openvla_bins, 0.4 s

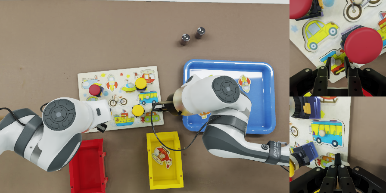R 50 45 850, -43 17 89, 90 -4 44, 1. L -186 84 838, -1 13 99, 86 50 -6, 28. Camera 867, 1 -14 -99

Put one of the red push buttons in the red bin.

128 128 128 128 128 128 1 137 116 89 128 129 129 125
